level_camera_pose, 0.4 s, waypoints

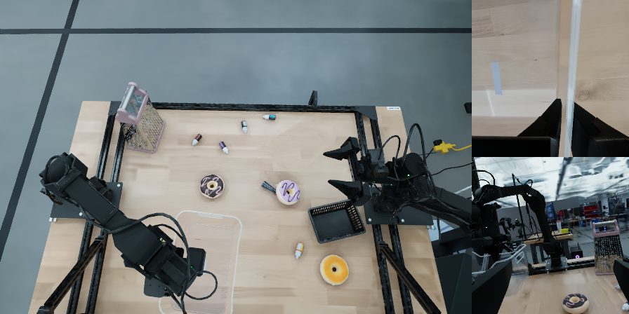R 252 784 321, -98 -21 3, 0 15 99, 80. L -158 861 93, 7 100 -1, -99 7 12, 3. Camera 1034, 0 91 41, 100 0 0
R563696330402479503500515599080 L460715273507600499401507512003

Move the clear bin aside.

L453721272507600501400507503000
